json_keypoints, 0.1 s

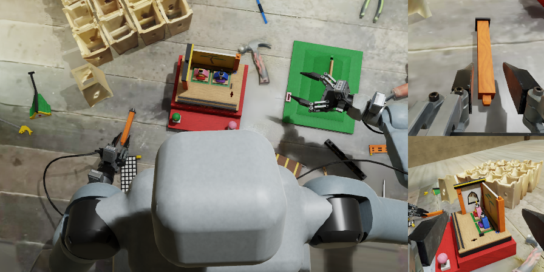R 369 -271 297, 43 88 -19, 89 -45 -9, 80. L 279 289 24, 83 -30 -46, -32 -95 5, 31. Camera 13 18 1544, 17 -1 -99, -3 -100 0
{"right": {"points": [316.6, -376.4, 319.1, 324.4, -247.9, 301.2, 412.8, -293.3, 292.0]}, "left": {"points": [179.3, 325.7, 78.9, 271.3, 265.1, 24.9, 287.5, 313.5, 22.4]}}

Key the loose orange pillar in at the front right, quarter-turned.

{"right": {"points": [316.8, -376.5, 319.3, 324.3, -247.9, 301.2, 413.1, -293.4, 292.1]}, "left": {"points": [185.4, 326.1, 76.0, 277.4, 265.2, 21.8, 293.8, 314.9, 19.3]}}
